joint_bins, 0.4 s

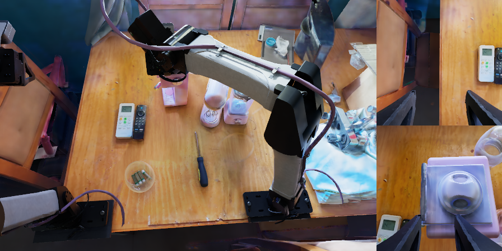R joints 47 113 103 -46 25 36, 394 23 222, 66 8 -75, 8 -100 -4, 32. L joints 14 75 90 -78 5 12, 276 352 313, 46 2 -89, 1 -100 -2, 48. Camera -78 -3 716, 46 -6 -89, -6 -100 4

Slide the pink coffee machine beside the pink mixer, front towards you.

128 128 127 129 127 127 89 128 127 127 129 128 128 141
